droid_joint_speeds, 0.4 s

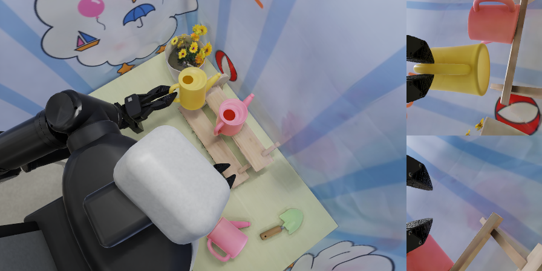R joints 21 -23 61 -107 -137 -12 71, 254 -16 211, 94 6 33, 15 80 -58, 45. L joints 68 10 10 -119 -143 47 27, 221 305 257, 98 -14 15, 16 97 -19, 14. Camera 133 -48 1047, 12 21 -97, 86 -50 0

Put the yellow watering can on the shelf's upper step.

[0.00, 0.00, 0.00, 0.00, 0.00, 0.00, 0.00, 0.51, -0.43, -0.08, -0.15, 0.30, -0.65, 0.19, -0.41, 1.00]
